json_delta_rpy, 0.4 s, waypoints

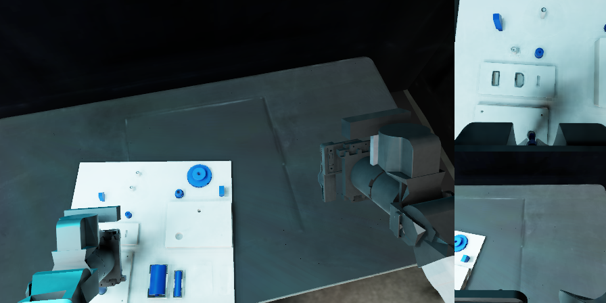R 335 -253 218, 72 0 -69, -1 -100 -1, 73. L 294 209 49, 41 -6 -91, -15 -99 0, 9. Camera 145 9 794, 44 -11 -89, -22 -98 1

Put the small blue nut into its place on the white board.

{"right": {"position": {"x": 0.0, "y": 0.0, "z": -0.2}, "rotation": {"roll": 0.0, "pitch": 0.1, "yaw": 0.0}}, "left": {"position": {"x": -1.5, "y": 0.4, "z": -12.9}, "rotation": {"roll": 0.4, "pitch": 2.5, "yaw": -0.1}, "grip": 0.00}}
